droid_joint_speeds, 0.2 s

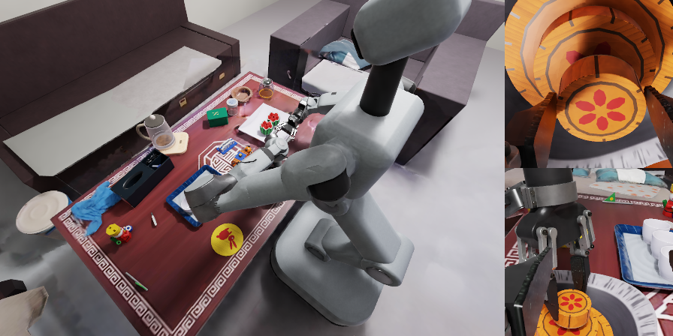R joints -54 36 -7 85 45 31 -71, 319 -92 213, -3 99 -10, 99 5 13, 67. L joints 4 -55 73 -119 61 -24 70, 290 29 77, 23 -13 -97, 50 87 0, 49. Camera -49 535 1035, 36 -43 -83, -76 -65 0

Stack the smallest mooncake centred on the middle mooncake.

[0.00, 0.00, 0.00, 0.00, 0.00, 0.00, 0.00, 0.32, -0.10, -0.02, 0.16, 0.03, 0.01, 0.10, -0.10, 0.64]
